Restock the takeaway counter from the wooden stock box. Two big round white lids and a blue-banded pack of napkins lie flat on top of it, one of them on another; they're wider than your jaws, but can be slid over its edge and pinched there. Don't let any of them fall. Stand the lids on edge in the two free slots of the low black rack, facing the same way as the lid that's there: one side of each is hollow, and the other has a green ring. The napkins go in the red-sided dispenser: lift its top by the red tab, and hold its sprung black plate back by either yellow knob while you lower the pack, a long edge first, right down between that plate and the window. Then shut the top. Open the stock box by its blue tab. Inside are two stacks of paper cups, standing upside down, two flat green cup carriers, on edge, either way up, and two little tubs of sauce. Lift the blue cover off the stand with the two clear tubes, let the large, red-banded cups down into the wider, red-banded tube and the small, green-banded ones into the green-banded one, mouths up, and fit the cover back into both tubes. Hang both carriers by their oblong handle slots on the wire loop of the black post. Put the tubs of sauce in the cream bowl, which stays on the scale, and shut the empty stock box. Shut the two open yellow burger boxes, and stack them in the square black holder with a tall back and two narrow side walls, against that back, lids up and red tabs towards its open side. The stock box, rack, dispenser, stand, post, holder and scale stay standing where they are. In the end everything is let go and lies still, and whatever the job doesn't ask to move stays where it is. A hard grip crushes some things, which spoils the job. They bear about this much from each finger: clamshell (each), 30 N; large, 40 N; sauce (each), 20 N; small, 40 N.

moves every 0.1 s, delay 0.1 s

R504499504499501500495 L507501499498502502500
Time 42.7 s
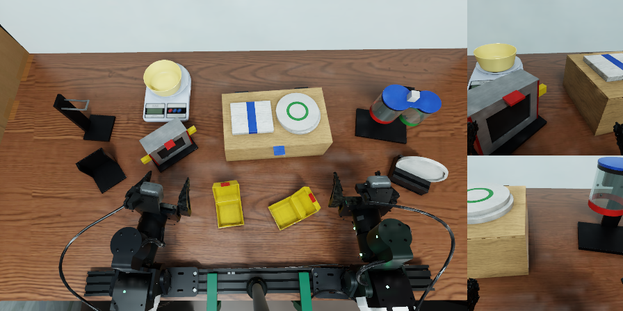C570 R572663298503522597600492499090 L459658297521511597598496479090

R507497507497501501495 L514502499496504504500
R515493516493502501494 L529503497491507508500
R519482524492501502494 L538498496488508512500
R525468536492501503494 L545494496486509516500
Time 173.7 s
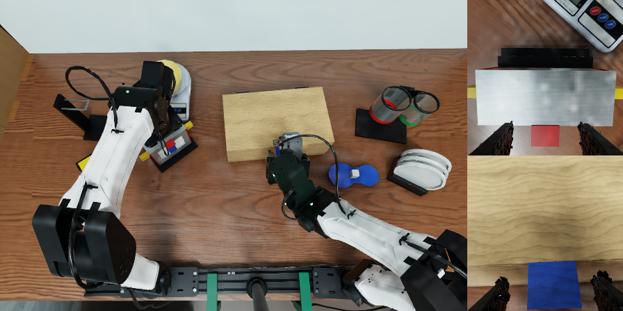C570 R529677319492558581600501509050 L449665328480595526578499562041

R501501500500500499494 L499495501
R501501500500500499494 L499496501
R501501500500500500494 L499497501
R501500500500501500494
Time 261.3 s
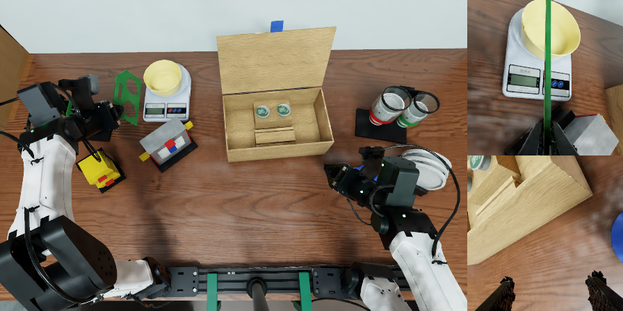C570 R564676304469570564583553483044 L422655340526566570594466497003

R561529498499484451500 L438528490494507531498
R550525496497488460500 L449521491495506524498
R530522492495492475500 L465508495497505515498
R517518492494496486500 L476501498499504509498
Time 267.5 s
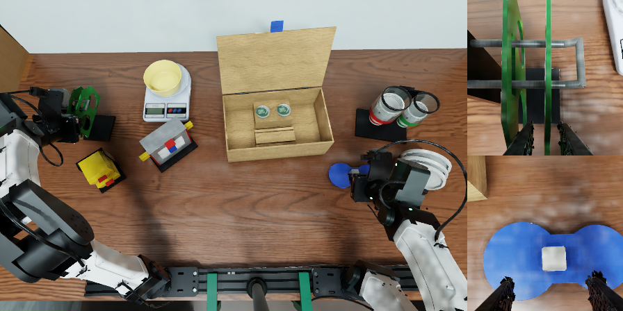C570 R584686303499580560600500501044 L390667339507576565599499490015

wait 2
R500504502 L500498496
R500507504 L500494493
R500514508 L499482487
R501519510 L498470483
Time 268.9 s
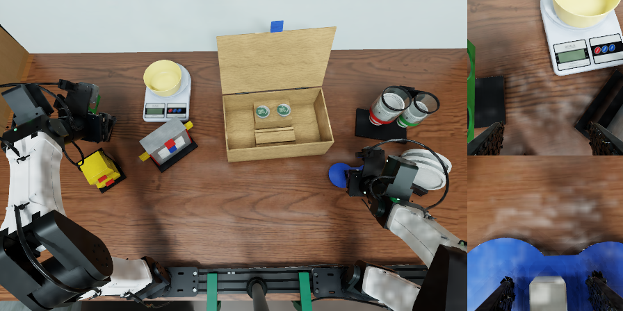C570 R585696308499580560600501500044 L416659336516576563597499477054

L576504507501502500500
L575504508501502501500
R500500501500501499495 L575505508501501501500
R500500501500501499495 L574506508501501501500
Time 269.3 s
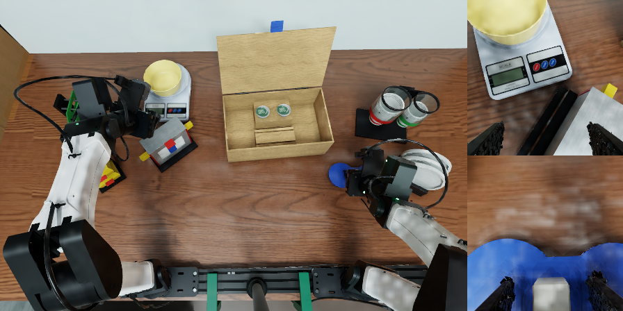C570 R585696308499580560600501501043 L444663341523576561594498466054

R501500500500501499494 L573507508500500500500
R501500500500501499494 L572512508499500500500
R501500500500501500494 L572516510498500500500
R500500500500500500494 L572513514500500501500
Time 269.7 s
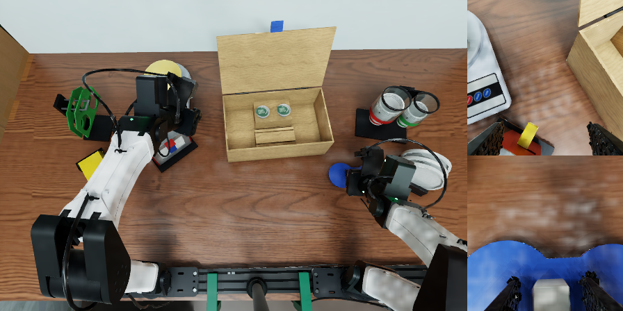C570 R585696309500580560600500500035 L472666343529576558591498458054

R500500500500500500494 L573505518502500501500
R500500500500500500494 L574502519503501500500
R500500500500500500494 L573502519504501500500
R500500500500500500494 L573504518504501500500
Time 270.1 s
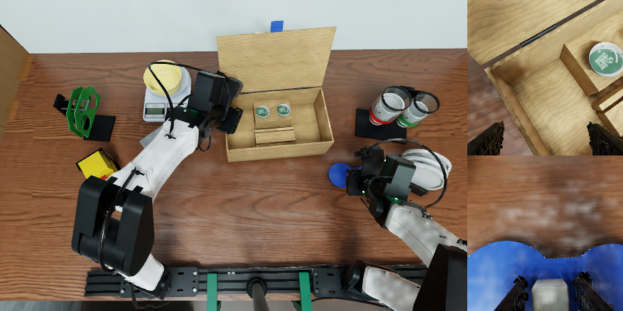C570 R585696309500580560600500499026 L498671347533577554587497450054

R500500500500500500494 L559502515503500500500
R500500500500500500494 L545499512503499500500
R500500500500500500494 L522496509503497500500
R500500500500500500494 L508494506503496500500
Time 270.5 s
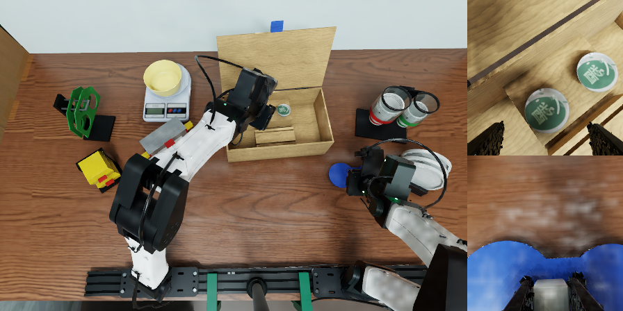C570 R585696309500580560600500499020 L518674351537577553584498446054

R500500500500500500495 L502495503502496501500
R500500500500500500495 L502495503502497501500
R500500500500500500507 L503495502502497500500
L503496502502498500500
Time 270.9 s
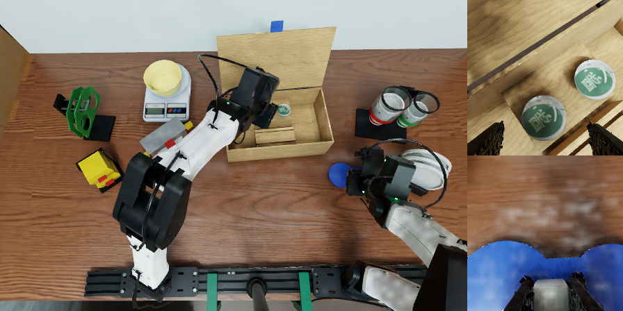C570 R585696309500580560600500499020 L518673351536576554585498447054

L503497501
L502498501
L502498501
L501498501
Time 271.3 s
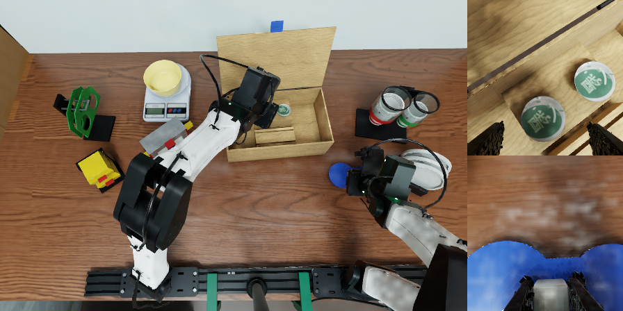C570 R585696309500580560600500499020 L519673351535576555585499448054

L501498501
hold
hold
L500502502
L500505503499500501500
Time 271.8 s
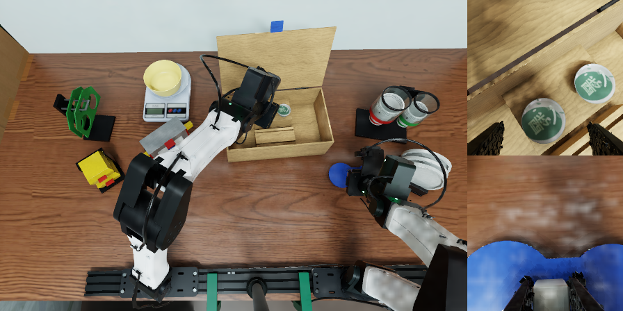C570 R585696309500580560600500499020 L519673352535575556586499448054

L499513504
L498521505497499502500
L497525504496499503500
L497523504496500503500
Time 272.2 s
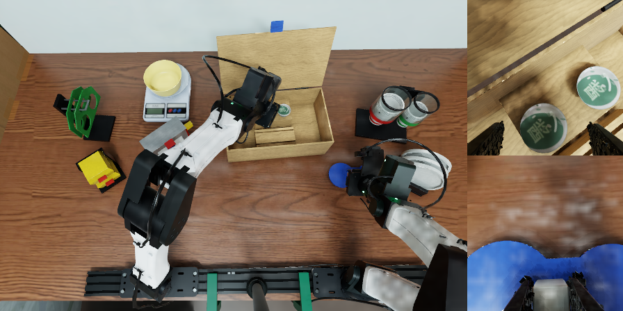C570 R585696309500580560600500499020 L520676353534576555586499448054

L497514504497500502500
L497510503
L496510502498500501500
L496512501497500502500
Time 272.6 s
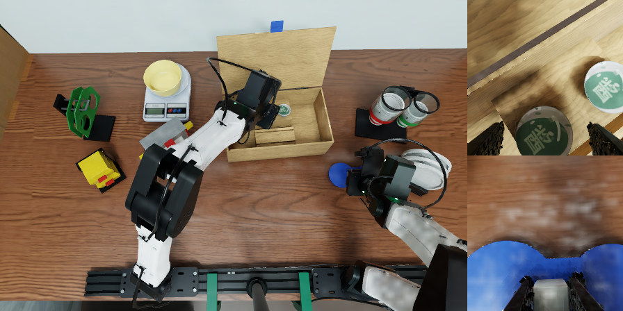C570 R585696309500580560600500499020 L520681354533578553586499448054

L496511501
L496510501
L495511500
L495511500497499501500
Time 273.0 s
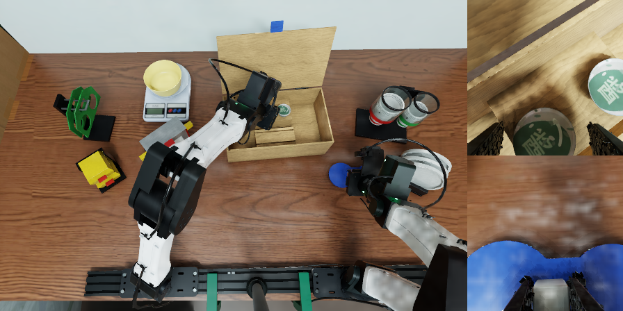C570 R585696309500580560600500499020 L520683354532579552586499448054

L495510500
L495508500
L495505500
L495504500
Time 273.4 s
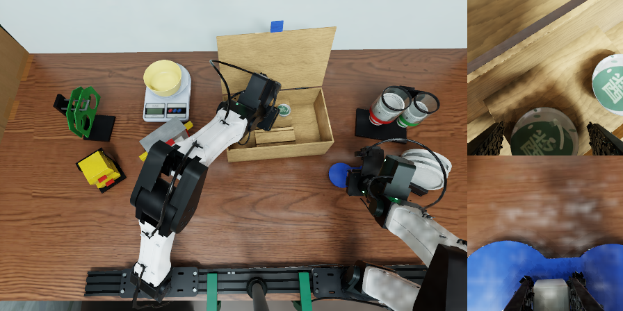C570 R585696309500580560600500499020 L520685354532580551586499448054

L495504500
L495504500
L496504499499500501495
L497504499499500501495
L498503499499500501495
L498503499499500501495
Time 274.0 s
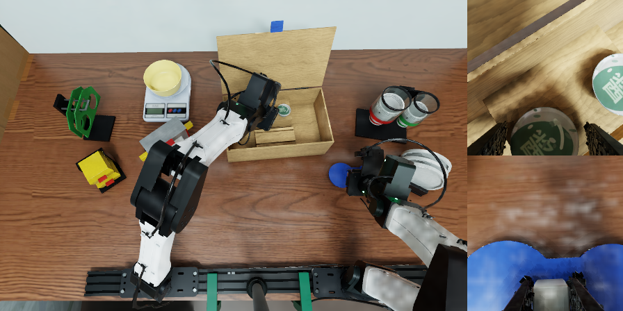C570 R585696309500580560600500499020 L520685354532580551586499448049

L498502499499500501495
L499500500500500500495
L499499501500500500495
L499499500500500500495
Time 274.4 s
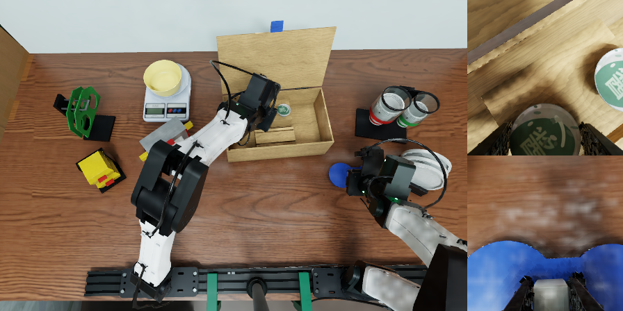C570 R585696309500580560600500499020 L520686354531581550586499448042

L499499500500500500495
L499499500500500500495
L500499500500500500495
L500499500500500500495
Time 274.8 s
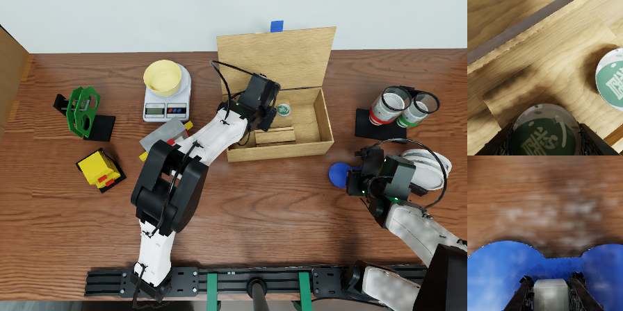C570 R585696309500580560600500499020 L520686354531581550586499449036

hold
hold
hold
L500499500500501500508
hold
